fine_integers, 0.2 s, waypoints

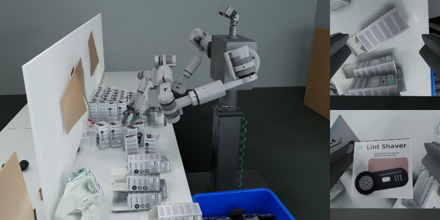R 559 -51 174, 40 44 -81, 57 -81 -16, 73. L 388 199 272, 0 0 -100, -97 24 0, 73. Camera 502 1778 935, -9 -94 -34, -100 10 0
55851,-5123,17443,-26072,-7510,-7557,7299,38831,19878,27190,-19411,24701,1,7335

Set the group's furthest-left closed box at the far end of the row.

55751,-5025,17088,-26176,-7448,-7577,7420,38823,19651,27106,-19293,24772,-47,7420
